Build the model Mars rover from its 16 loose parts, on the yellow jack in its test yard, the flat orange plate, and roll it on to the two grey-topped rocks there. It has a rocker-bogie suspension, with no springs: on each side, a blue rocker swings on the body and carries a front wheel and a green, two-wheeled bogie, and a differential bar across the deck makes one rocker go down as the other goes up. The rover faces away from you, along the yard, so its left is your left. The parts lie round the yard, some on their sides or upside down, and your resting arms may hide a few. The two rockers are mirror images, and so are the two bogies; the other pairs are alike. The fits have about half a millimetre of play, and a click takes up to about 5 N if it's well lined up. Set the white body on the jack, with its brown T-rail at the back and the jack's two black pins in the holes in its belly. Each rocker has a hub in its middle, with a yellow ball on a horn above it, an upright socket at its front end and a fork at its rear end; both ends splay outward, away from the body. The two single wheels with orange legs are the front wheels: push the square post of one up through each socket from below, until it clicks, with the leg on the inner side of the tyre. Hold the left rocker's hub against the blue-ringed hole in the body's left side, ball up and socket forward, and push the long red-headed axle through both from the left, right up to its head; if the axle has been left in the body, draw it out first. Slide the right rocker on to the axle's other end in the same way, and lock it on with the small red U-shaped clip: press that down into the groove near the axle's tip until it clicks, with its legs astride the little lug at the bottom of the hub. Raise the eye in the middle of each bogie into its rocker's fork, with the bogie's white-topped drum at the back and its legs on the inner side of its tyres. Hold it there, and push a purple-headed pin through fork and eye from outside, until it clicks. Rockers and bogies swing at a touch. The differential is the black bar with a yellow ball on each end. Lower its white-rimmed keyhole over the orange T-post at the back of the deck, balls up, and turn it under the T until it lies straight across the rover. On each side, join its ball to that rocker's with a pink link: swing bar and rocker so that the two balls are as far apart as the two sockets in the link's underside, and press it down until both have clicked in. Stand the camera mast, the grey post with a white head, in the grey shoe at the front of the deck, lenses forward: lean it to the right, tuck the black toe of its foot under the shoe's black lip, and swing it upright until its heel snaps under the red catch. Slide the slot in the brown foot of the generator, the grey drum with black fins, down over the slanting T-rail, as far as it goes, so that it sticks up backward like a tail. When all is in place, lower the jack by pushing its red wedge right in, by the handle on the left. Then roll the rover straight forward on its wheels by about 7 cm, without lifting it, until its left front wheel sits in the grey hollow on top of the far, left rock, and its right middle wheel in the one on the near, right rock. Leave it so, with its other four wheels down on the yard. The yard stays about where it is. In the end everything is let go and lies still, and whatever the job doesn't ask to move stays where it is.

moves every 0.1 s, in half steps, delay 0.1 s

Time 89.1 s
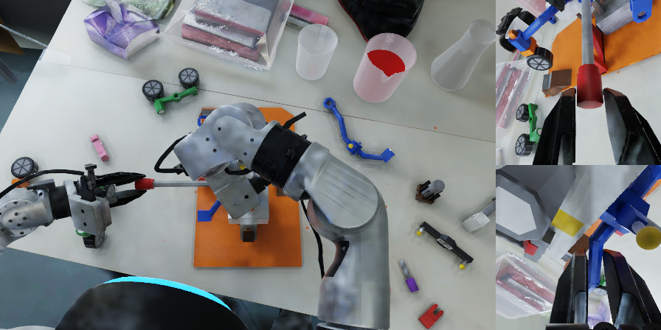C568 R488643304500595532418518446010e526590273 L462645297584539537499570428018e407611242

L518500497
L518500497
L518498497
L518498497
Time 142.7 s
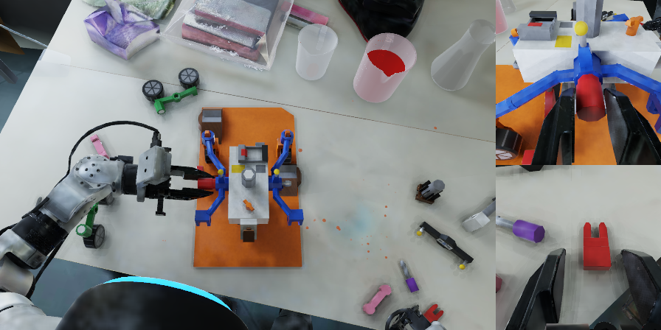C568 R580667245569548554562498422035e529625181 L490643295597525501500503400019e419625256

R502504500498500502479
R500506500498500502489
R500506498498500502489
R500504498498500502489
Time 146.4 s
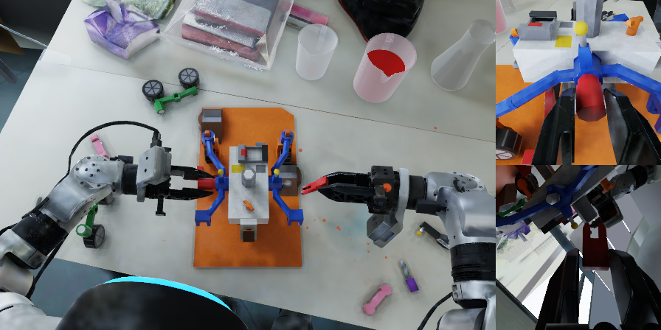C568 R526629290404524510477445420019e566607242 L490643295597525501500503400019e419625256

R485510519517462441490
R485508520519462440490
R484508525519462440490
R480506525521462440490
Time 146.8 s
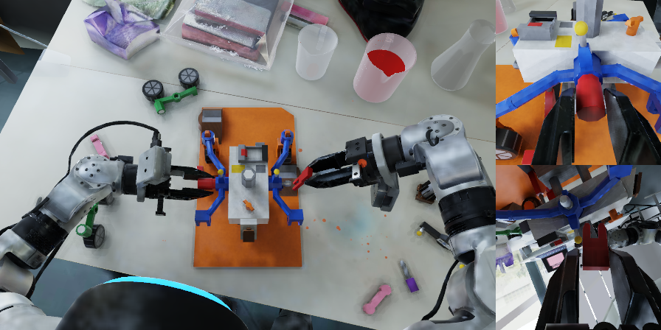C568 R522630293418557491486464408019e561593253 L490643295597525501500503400019e419625256

R482504527522464442490
R486502526521470448490
R490502526520474457490
R497508521516486471490
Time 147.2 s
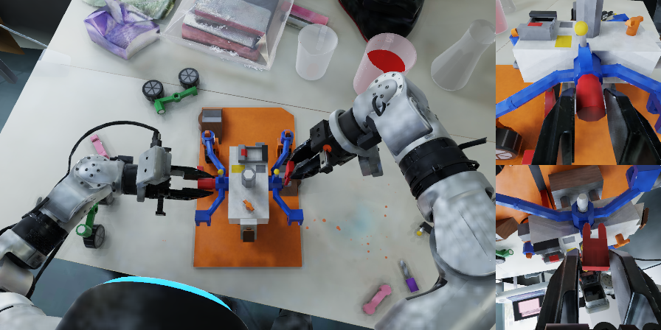C568 R518632296444581481501477403019e552582261 L490643295597525501500503400019e419625256

R500514516512494484490
R502506514509502493490
R500494512508502497490
R500486514508502497490
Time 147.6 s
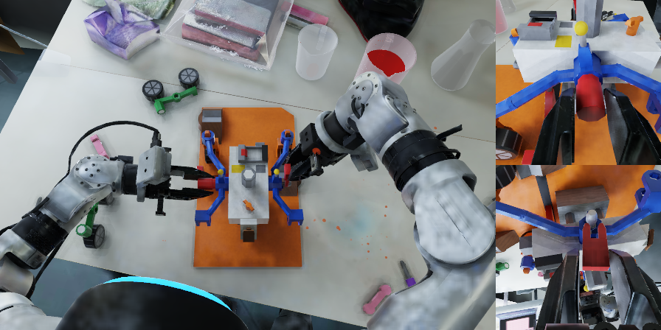C568 R518636296452586481504480402019e549580263 L490643295597525501500503400019e419625256

R500482514508502499490
R502482514508502499490
R500482514508504499490
R502484514506504497490
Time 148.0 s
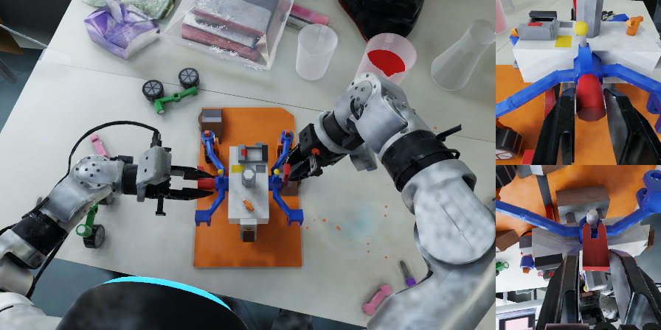C568 R518635296453586482505481402019e549580263 L490643295597525501500503400019e419625256

R501488510
R501494506
R498496502
hold
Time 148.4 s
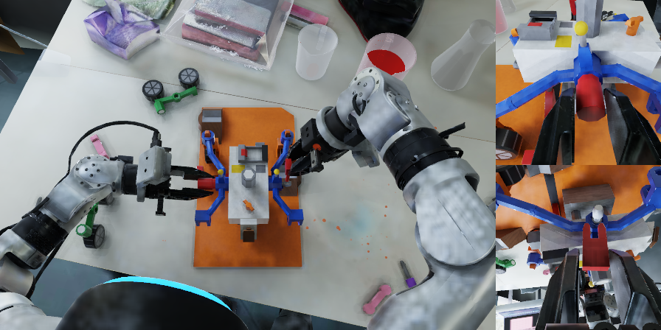C568 R518634298453587484503483401019e548579262 L490643295597525501500503400019e419625256

hold
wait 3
R497502496500496502490
R495502493501494504490
R495502493500494502490
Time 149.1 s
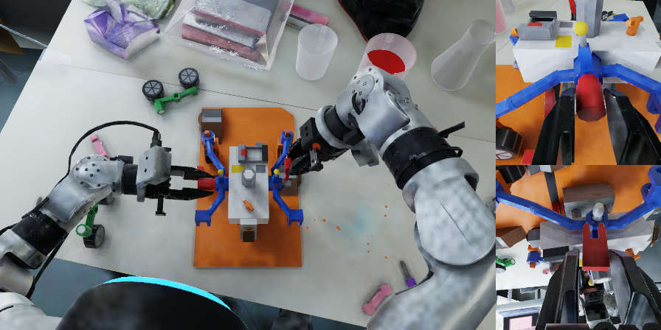C568 R518634298453587484504484401019e548579262 L490643295597525501500503400019e419625256

R497502494
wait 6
R502502500
R502502500
hold
hold
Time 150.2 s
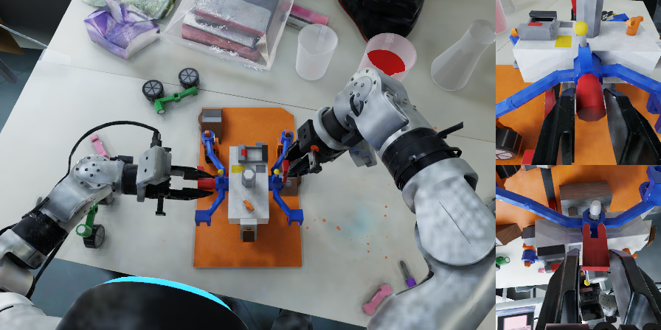C568 R517634297453586483506484402019e548579262 L490643295597525501500503400019e419625256

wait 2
R502504498
R502506498
R501510496
R500512498
R500512498e492490501
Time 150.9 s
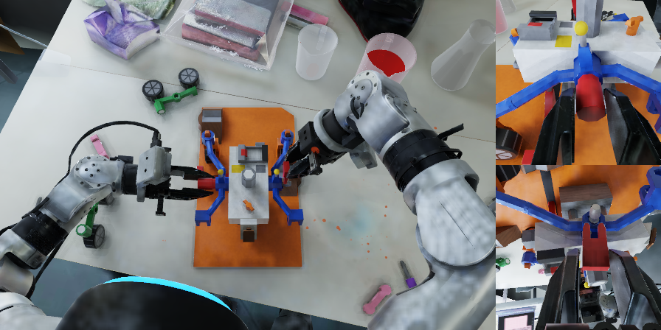C568 R517635297453586483506484401019e548579262 L490643295597525501500503400019e419625256

R500512498e488488502
R497510496
R497512496
R498512498
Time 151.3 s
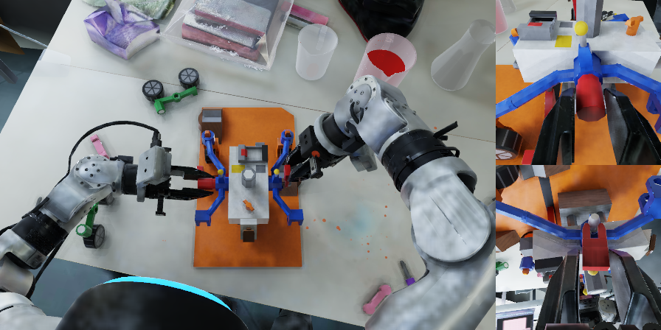C568 R518637296453587483506484402019e547578263 L490643295597525501500503400019e419625256

R498514498
R498514498e488494504
R498514498e488494504
R498514498
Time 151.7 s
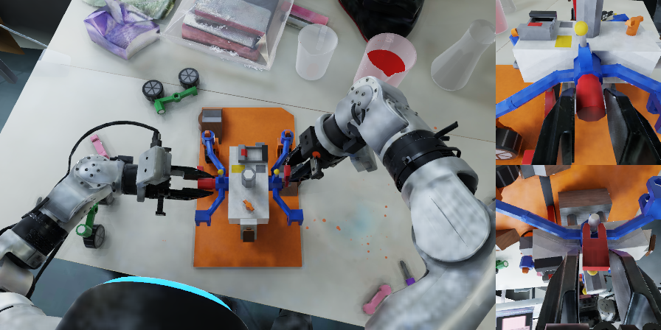C568 R518637296453586483507484401019e547578262 L490643295597525501500503400019e419625256

R498514498
R498512498
R498512498
R498512498
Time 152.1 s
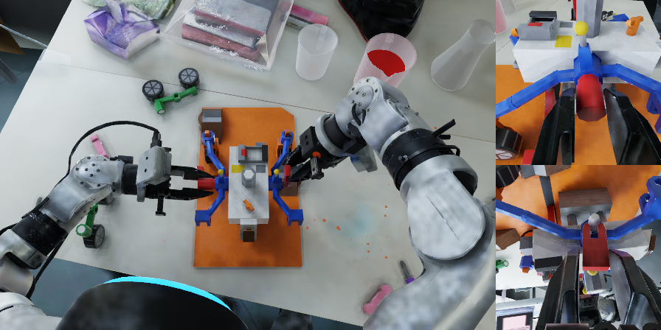C568 R518637296452586483506484401019e547577263 L490643295597525501500503400019e419625256

R498512498
R496506501
R494500503498504500490
R496500503
R496500503
R496502501
hold
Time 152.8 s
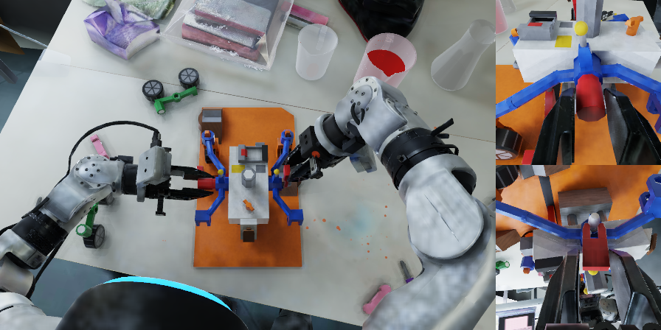C568 R518637296452586483505484401019e546577263 L490643295597525501500503400019e419625256

R498506500
R498510500
R498512500
R498516498
R498516498
R498514498
R498514498
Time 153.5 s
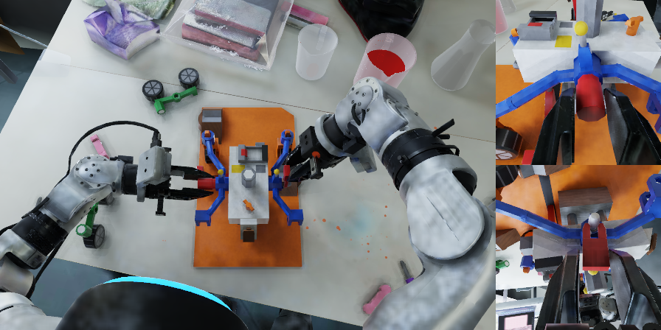C568 R518637296452586483506484401020e546577263 L490643295597525501500503400019e419625256

R498514498
R498514500
R498514498
R498514500
R498514500
R496506501
R496500503
R494500501
R494500501
R494502501
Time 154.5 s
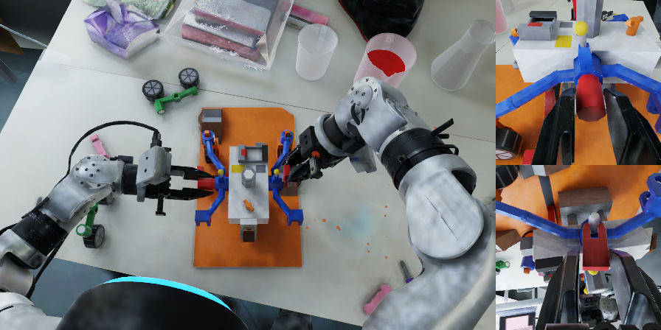C568 R518637296452586483505483401019e546577263 L490643295597525501500503400019e419625256

R494502501
R494506501
R494510501
R496512499
R496516499
R496516499
R496514499
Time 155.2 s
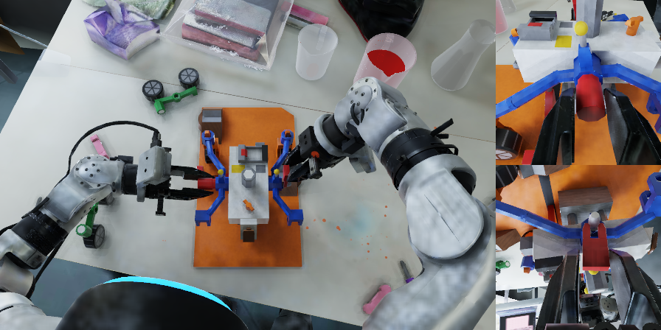C568 R518637296452586483505484401019e546577263 L490643295597525501500503400019e419625256

R496514499
R496514499
R496514499
R496514499
R498514498
R498514498
R498506500498502502490
R498500502499502504490
R500500502
R502500502
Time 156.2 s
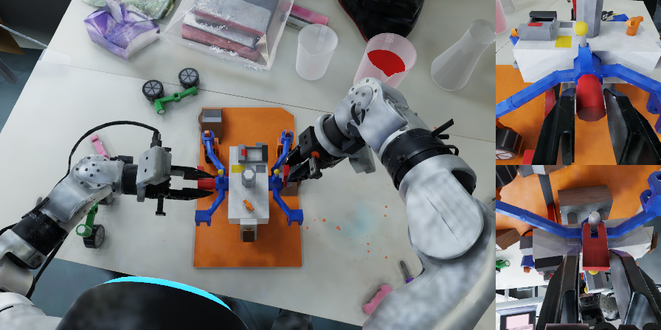C568 R517637296451585483505483402019e546577263 L490643295597525501500503400019e419625256

hold
hold
R500506500
R500510500
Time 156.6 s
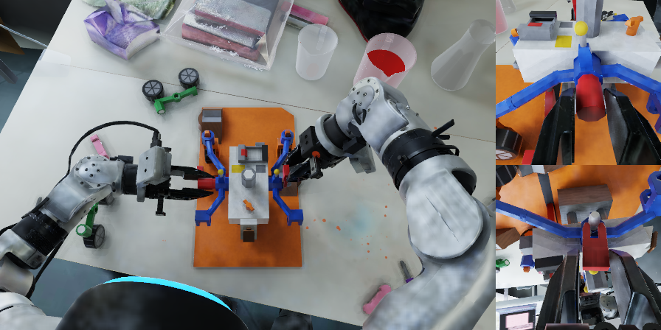C568 R517637296450585483505483402019e547578263 L490643295597525501500503400019e419625256

R500512500
R500516498
R500516498
R500514498
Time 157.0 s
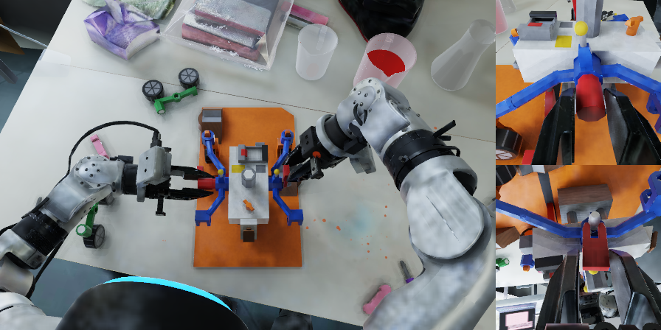C568 R517637296450585483505484401019e547578263 L490643295597525501500503400019e419625256

R500514498
R500514498
R500514500
R500514500
R502514500
R502514500
R498506500
R496500501
R494500501
R492500501
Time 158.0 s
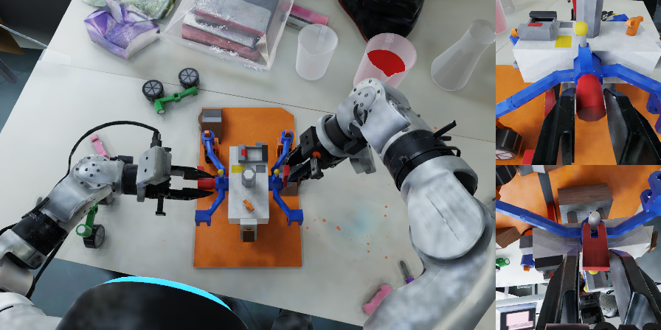C568 R517637296450585483505483401019e547578263 L490643295597525501500503400019e419625256

R492502501
R494502501
R494506501
R494510499
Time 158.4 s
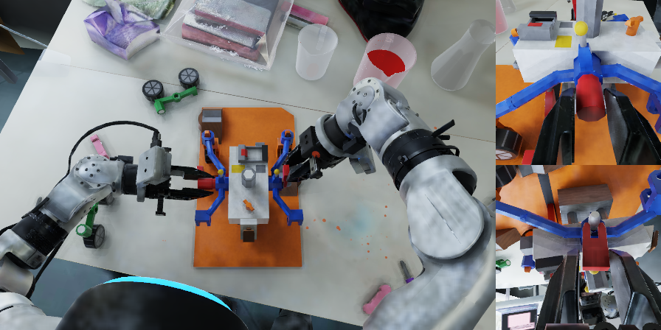C568 R517637296450585483504483402019e547578263 L490643295597525501500503400019e419625256

R494512499
R494516499
R494514499
R494514499
R494514499
R494514499
R494514499
R494514499
R494514499
R494514499
R496506501502502502490
R498498500
hold
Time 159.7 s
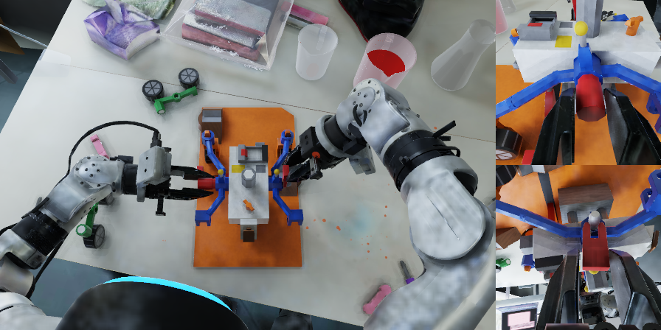C568 R517637296450585484504484401019e547577263 L490643295597525501500503400019e419625256

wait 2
R496502501
R496506501
R496508501
R496512499
R496516499
R496514499
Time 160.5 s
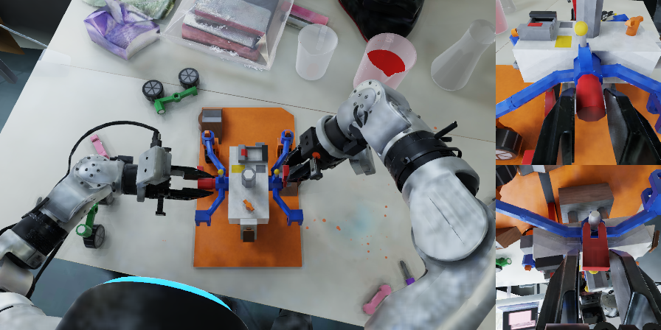C568 R517637296449585485504484401019e547577262 L490643295597525501500503400019e419625256

R498514498
R498514498
R498514498
R500508500
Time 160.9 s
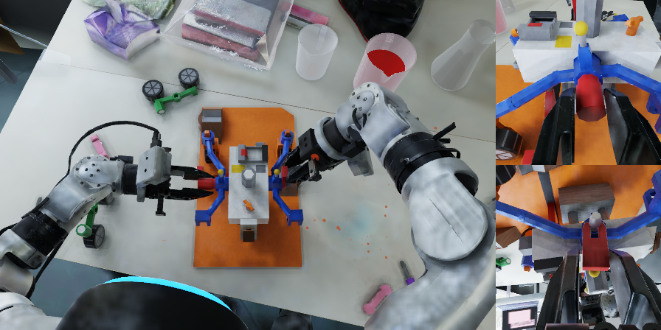C568 R517638296449584485504485401019e547578262 L490643295597525501500503400019e419625256

R500508500
R500508500
R500508500
R500510500
R500512498
R500516498 L502502498
R500522498498502500490 L502504498
R501526496 L500504498498500500490
R505528493495502497490 L499506496
R505514493 L499508496496500503490
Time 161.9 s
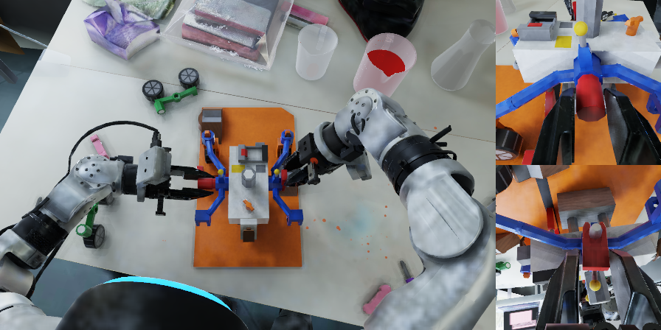C568 R517640296448584484503484401019e548579263 L490643295597525501500503400019e419625256

R507518491495500495490 L499510494
R505516491495500495490 L499510494
R505516491493500497490 L499510494
R503508495498500498490 L499506496
R500502500 L502502498498500500490
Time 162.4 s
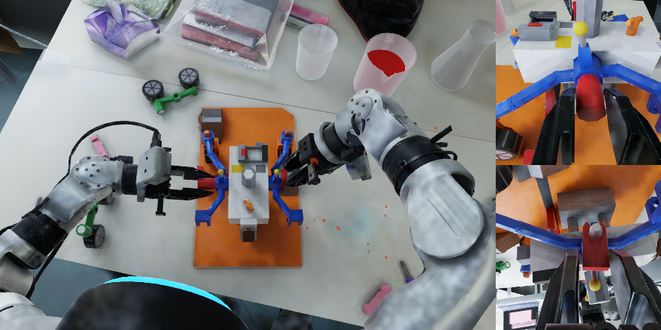C568 R517640296448584484504484401019e548579263 L490643295597525501500504400019e419625256

R498500500500500500490 L502500498
hold
hold
hold
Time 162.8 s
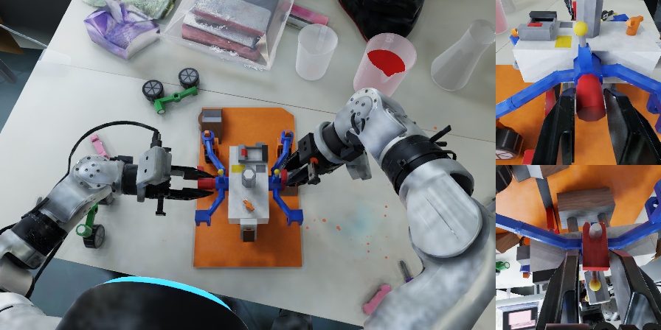C568 R517640296448584484504484401019e547579263 L490643295597526501500504400019e419625256

hold
R500502500500500500514 L502500498500500498514
R500502500500500500514 L502500498500500498514
R500502500500500498510 L502500500500500498510
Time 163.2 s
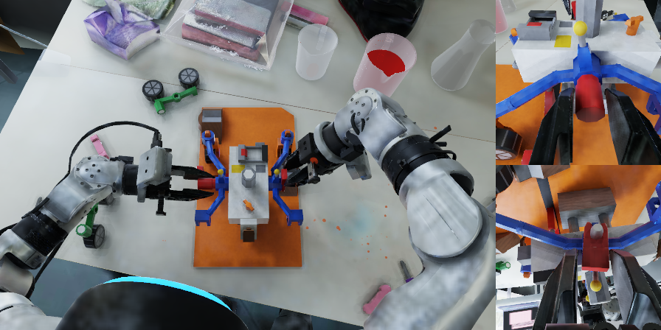C568 R517641296448584485503484401026e547579263 L491643295597526501500503400025e419625256

hold
hold
hold
hold
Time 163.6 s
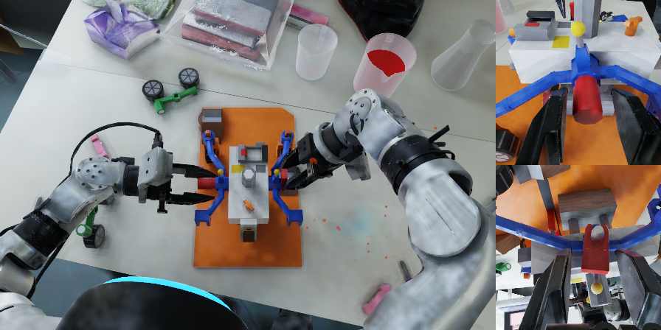C568 R517641296448584485503484401031e547579263 L491643295597525500500503400031e419625256

hold
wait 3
R510484502 L480496499
R519468507500502502500 L462492500
R526460514504524512500 L448496504514506514509
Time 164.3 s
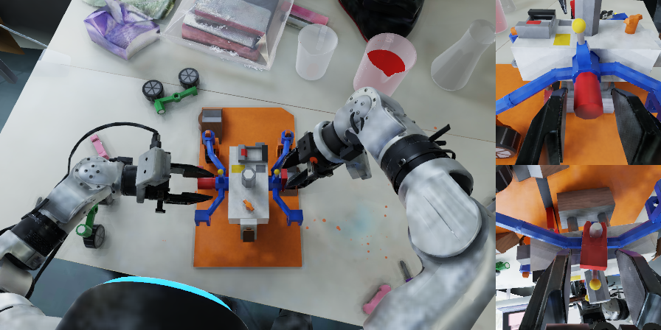C568 R517639296449584484504483401031e548579262 L489643295597526501500503400031e418624256

R529462518505544521500 L447502508526512526509
R521472519505572536500 L445518523548524551505
R511482521504586542500 L445528537562530565500
R505488521501598548500 L448538554573534580500
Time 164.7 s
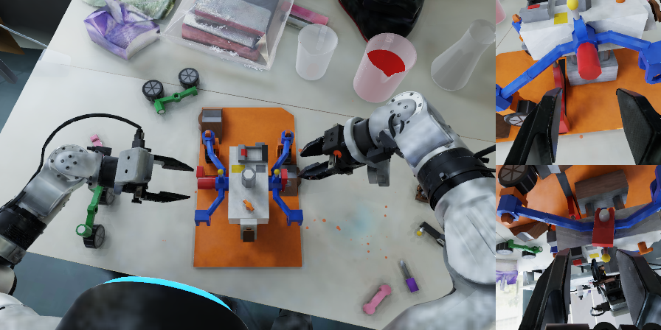C568 R522634299437577505476486404031e554577256 L480644297590543498488521403039e416619257

R497492523499600549500 L449544562574534586500
R495494523495604547500 L451544576576534588500
R493496521491604546500 L449542580574534590500
R493498517485604547500 L450540586574534590500
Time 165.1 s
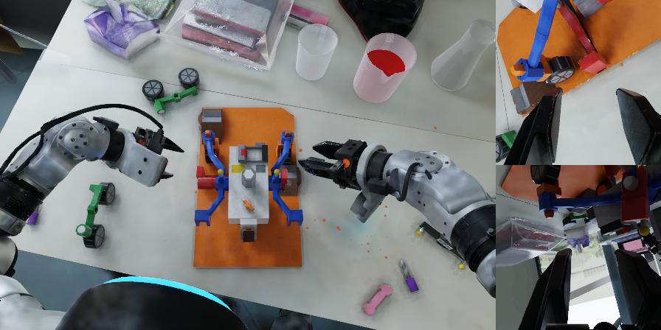C568 R523632304435560548429475434031e563578245 L472651308560579511451547426039e418613265

R492498515483604545500 L453536590574534590500
R496498513477604546500 L453532592573534592500
R502498512473604547500e501528520 L455528594571534592500
R507502507465604550500e494530539 L461522589563528585500
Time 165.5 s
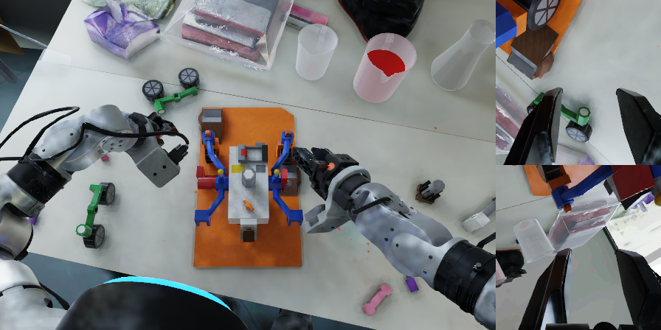C568 R521632308461553575413451490031e565581242 L464658324521589540415537461039e424611271

R505498503465600552500 L466516582558522578500
R508494499464596556500 L473508565548514562500
R517502489461594561500 L481502551538510549500
R521502481458588569500 L487494534524504527500
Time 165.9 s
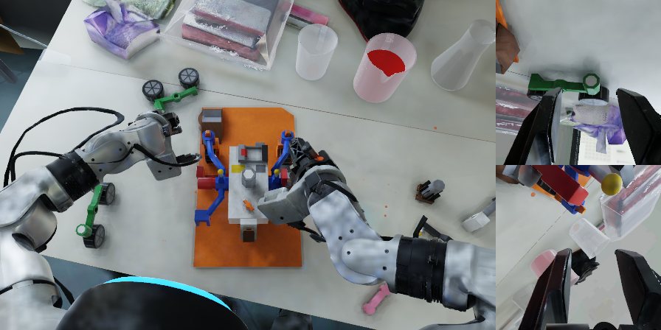C568 R521632310489563577443433547031e562587251 L459662336493576564402506481039e430612275

R517500477457582575500 L493490521514502512500
R511496476458572583500 L496488513507500505500
R505490477461564587500 L498490510505500503500
R505484477461556593500 L497490509
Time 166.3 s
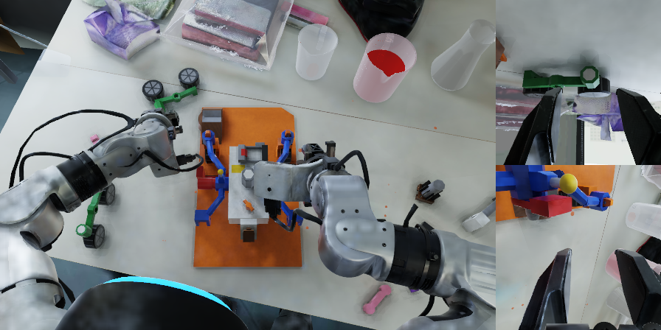C568 R525634306492579560504440580031e561595253 L458663339488571569401500483039e432613276

R501480478464550596500 L499492508
R501480480467544600500 L499492506
R501478480469540604500 L501494504
R499478480471534605500
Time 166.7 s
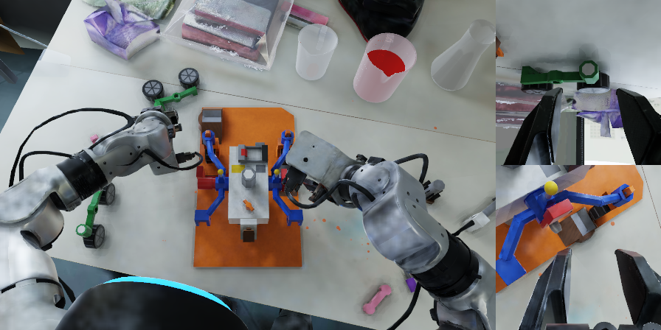C568 R526635301463581546556480581031e565606246 L457662339487570570401499483039e432613276

R499476480474532607500
R501476478478530607500
R504478475480528606500
R507476477486524595500
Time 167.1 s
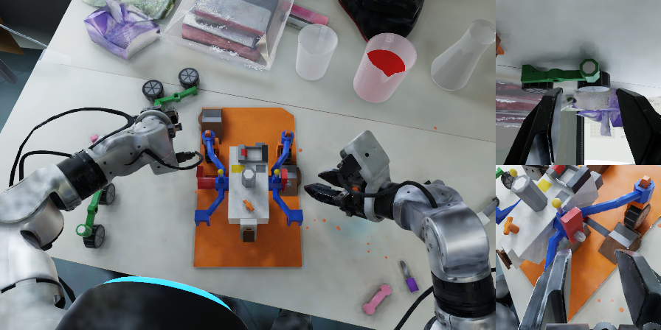C568 R527636297428554544567537565032e565618236 L457661340487570570401499483039e432613276

R507478481490522584500
R506482483493516564500
R504484485495512549500
R502486488498504527500
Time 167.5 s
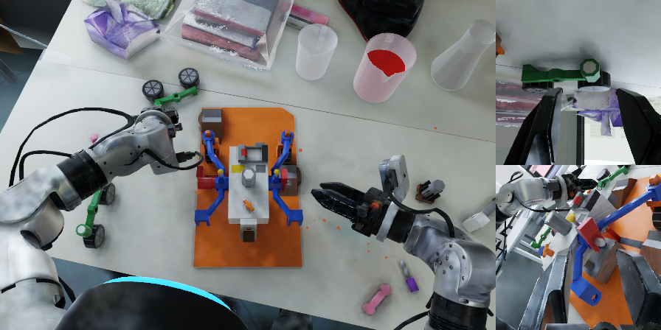C568 R529635294417520552550570551032e561627228 L457661340487570570401499483039e432613276

R499490490500500512500
R497494492
R497496490
R497496490
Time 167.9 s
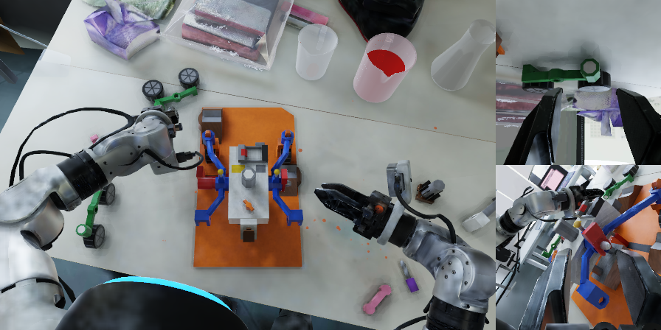C568 R529634294417514554545574550032e560628227 L458661340487570570401499483039e432613276

R497496490
R497496492
R497498496
hold
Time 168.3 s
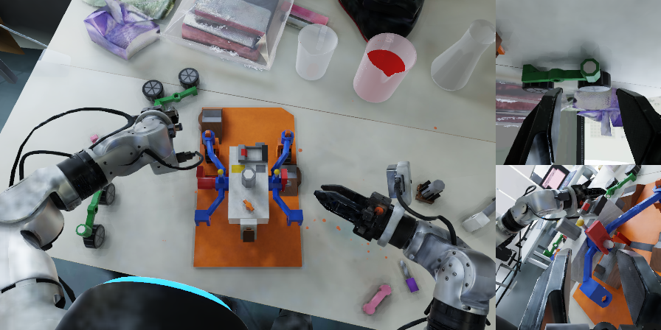C568 R529634293417514553544574550032e560628227 L458661340487570570401499483039e432613276

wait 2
L494516515500502500500
L488530528498504498500
L483540537
L481540535
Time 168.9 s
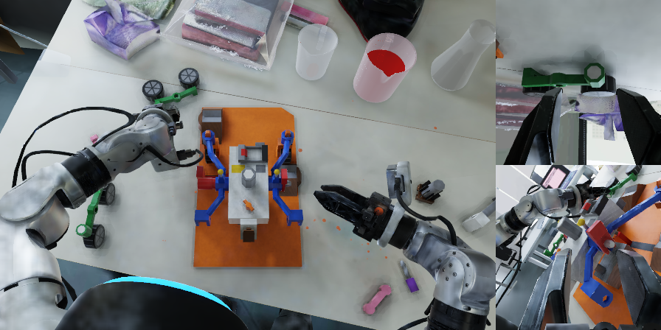C568 R529633293416514553544574550032e560628227 L458664343489570570401500485039e434613277

L485526522
L485512508
L490504501498500502468
L496502499498502502468
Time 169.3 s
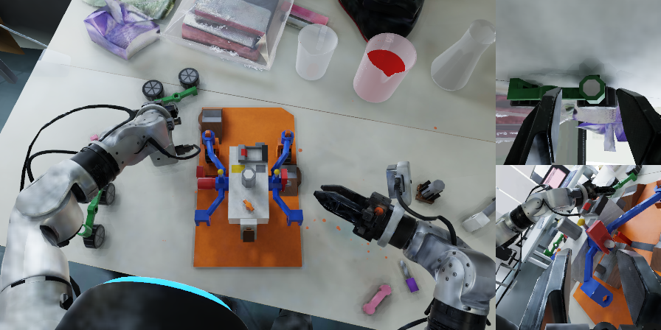C568 R529633293416514553544574550032e560628227 L456668346489571570401500485033e438614278

L496502499498500502480
L496502499500500502487
L496502499500500502487
L498502500500500500487
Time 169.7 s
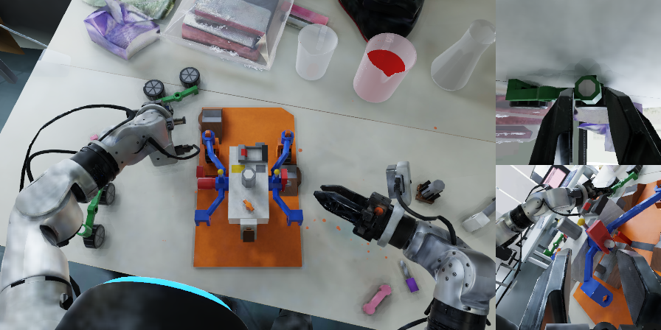C568 R529634293416514553544574550032e560628227 L456668346489571570401500485020e438614278

hold
hold
hold
hold
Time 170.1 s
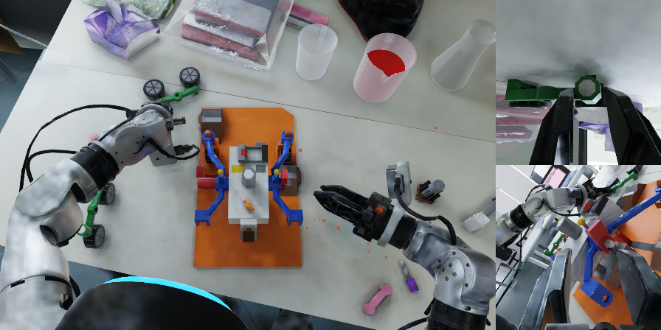C568 R529634293416514553544574550032e560628226 L456668346489571570401500485020e438614278

R516502502510502484500
R531506505518504471500
R546508509524506456500
R550508511527508451500
R544506510524506456500
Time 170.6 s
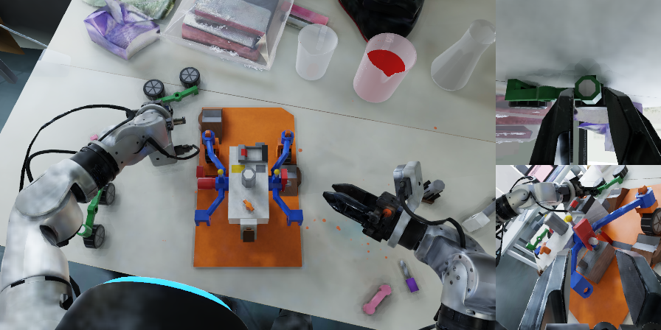C568 R534634293420522556556561556032e562626225 L456668346489571570401500485020e438614278

R538502508521504464500
R524498509513504480500 L507476495497502494490
R515500504506504489500 L515452490492504489490
R507498503503502495500 L546426467480516461490
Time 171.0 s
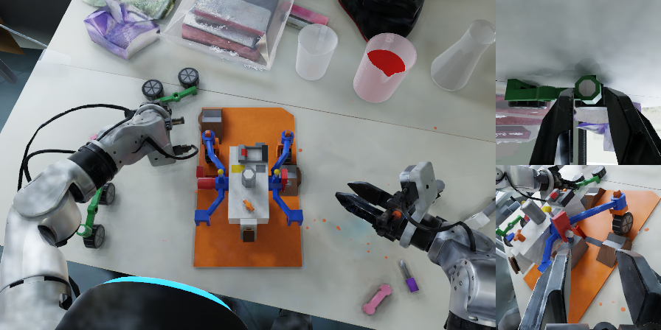C568 R539635294426530560567545560032e564623222 L455667346489572569401499485020e436613278

R507500503 L579410450470526434490
R507500503 L600404428459528413490
R507500503 L621400419455528404490
R505500503 L625394414451518402490
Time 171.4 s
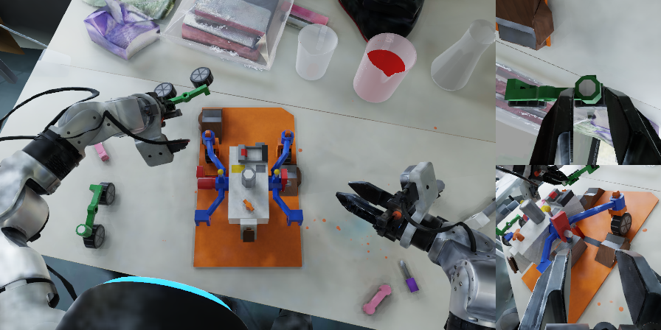C568 R539635294426531560567544560032e564623222 L466655336523582553405531493020e429606277

R504500501 L623390417449512403490
L621388419444502407490
L619392419438498412490
L622396421431492419490
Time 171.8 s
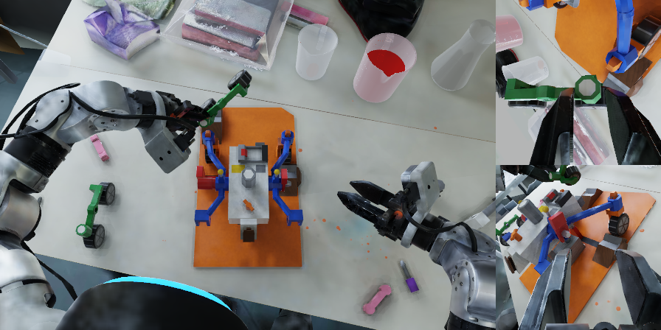C568 R540635295427531561568543560032e564623222 L487639321566570526433571479020e428605276

L624402421426488426490
L621420419420480439490
L619436417418474450490
L610468411419468470490
